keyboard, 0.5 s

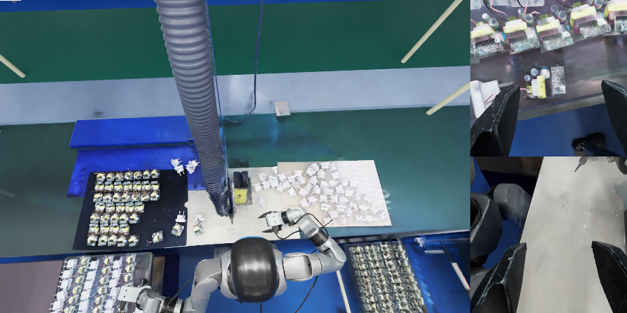R 120 962 91, -78 59 -19, -23 1 97, 51. L -415 1075 -169, -57 82 5, 15 4 99, 63. Camera 1064, 0 92 40, 100 0 0

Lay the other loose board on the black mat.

R> x1 L> d2 f8 s7 i2 q4 l2 x1
